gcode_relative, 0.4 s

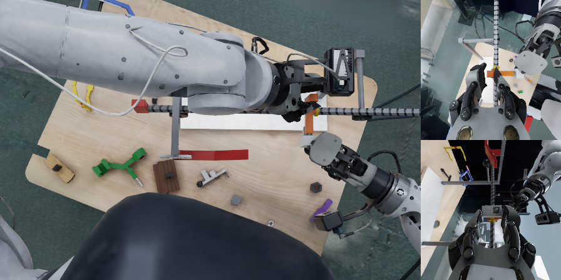R 361 -126 344, 16 99 -1, 0 1 100, 44. L 432 -89 388, 32 -63 -71, -92 -38 -8, 14. Camera 193 9 1092, 15 6 -99, 37 -93 0

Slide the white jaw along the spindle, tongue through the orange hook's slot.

T1 G91 G1 X4.0 Y0.8 Z0.1 A0.0 B0.0 C0.0 S0.0
T2 G91 G1 X0.0 Y0.0 Z0.0 A0.0 B0.0 C0.0 S0.0
